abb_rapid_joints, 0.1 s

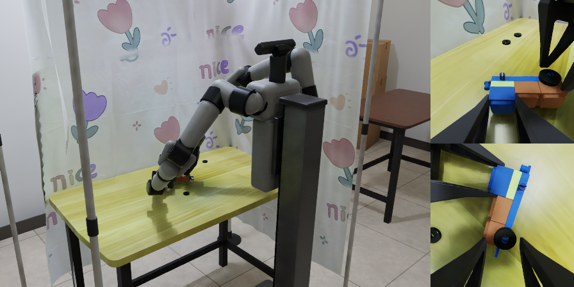R joints -73 -14 -114 -55 118 30 13, 403 99 56, 16 17 -97, 70 -71 -1, 39. L joints -8 50 -38 -76 34 -33 -41, 445 162 33, 48 -84 -25, -87 -49 -1, 30. Camera -1048 1182 848, 71 -61 -34, -65 -76 0
T_ROB_R: MoveAbsJ [-73.3,-13.8,-113.8,-55.1,117.8,30.0,13.3], vmax, fine, tool0;
T_ROB_R: g_MoveTo 39.4;
T_ROB_L: MoveAbsJ [-7.7,49.5,-37.7,-75.9,34.4,-32.6,-40.6], vmax, fine, tool0;
T_ROB_L: g_MoveTo 29.7;

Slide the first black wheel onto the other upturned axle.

T_ROB_R: MoveAbsJ [-79.5,-11.9,-112.3,-61.9,119.6,29.4,14.5], vmax, fine, tool0;
T_ROB_R: g_MoveTo 44.1;
T_ROB_L: g_MoveTo 0.0;
